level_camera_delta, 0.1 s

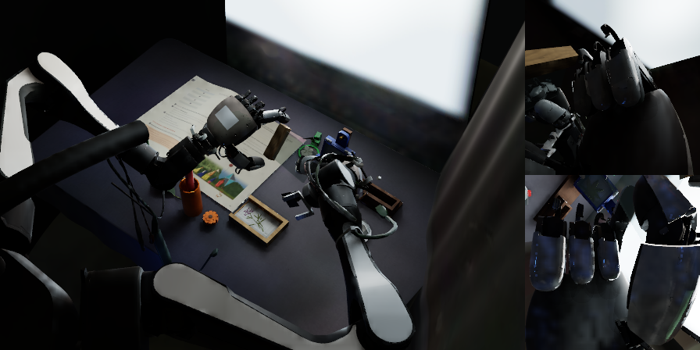R 86 898 729, -56 21 80, -70 -65 -31, 2, tips 22 81 70, 23 55 76, 9 71 10, 26 66 -2, 39 65 -17. L 19 916 820, 87 46 -14, 47 -73 50, 89, tips 33 -122 79, 29 -5 84, 25 -66 19, 40 -65 2, 52 -63 -12. Camera 1119, 0 79 62, 100 0 0

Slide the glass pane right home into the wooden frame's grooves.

R500500500500500500498t500500500 L503500497500500500501t500500500
